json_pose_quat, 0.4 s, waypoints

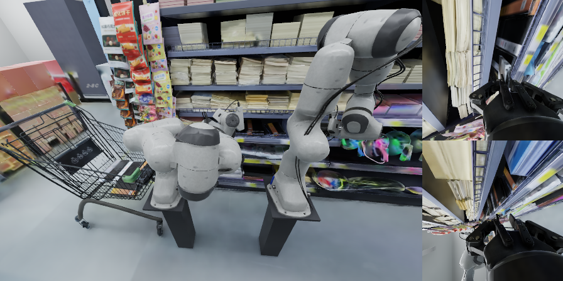R 322 -434 165, 62 70 -35, -23 -26 -94, 35. L 404 26 163, 84 16 -52, -51 -10 -85, 14. Camera -526 -7 689, 80 11 -58, 10 -99 -6
{"right": {"position": [0.322, -0.434, 0.165], "rotation": [0.534, -0.769, 0.290, -0.200], "gripper": 0.035}, "left": {"position": [0.404, 0.026, 0.163], "rotation": [0.375, -0.672, 0.555, -0.315], "gripper": 0.014}}

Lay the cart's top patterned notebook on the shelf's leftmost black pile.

{"right": {"position": [0.323, -0.435, 0.165]}, "left": {"position": [0.465, 0.045, 0.132], "rotation": [0.379, -0.601, 0.594, -0.378], "gripper": 0.000}}
